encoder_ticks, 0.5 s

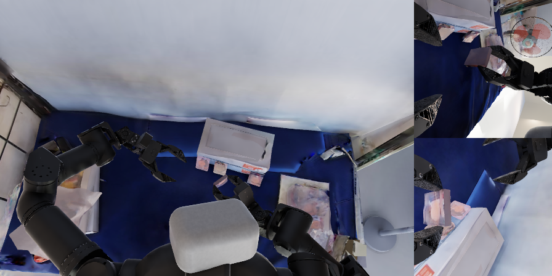R joints 11 -45 25 -151 -45 52 -23, 328 -43 169, 64 50 -58, 62 -79 1, 56. L joints 96 126 59 -82 57 -30 -63, 356 111 181, -36 -82 -44, -92 39 1, 77. Camera 66 7 1240, 38 1 -93, 5 -100 1
2178,1539,2334,332,1536,2641,1786,56,3140,3479,2720,1109,2692,1704,1329,77

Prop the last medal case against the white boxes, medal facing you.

2213,1656,2328,363,1519,2691,1630,14,3040,3342,2684,994,2621,1831,1407,78
